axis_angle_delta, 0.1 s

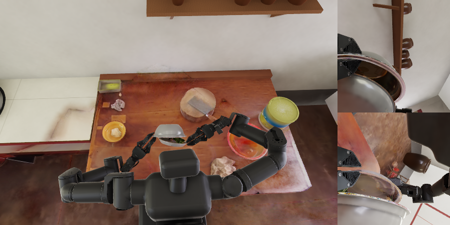R 283 -90 381, -41 85 -32, 75 51 41, 7. L 326 105 404, 65 -67 35, -62 -74 -27, 11. Camera -106 47 1472, 47 -3 -88, -4 -100 1

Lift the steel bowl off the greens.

right position: 0.8 0.0 0.5; rotation: 0.02 -0.99 0.15 9.7; gripper: 0.0
left position: -0.2 0.1 0.3; rotation: -0.09 -0.98 0.17 9.1; gripper: 0.0
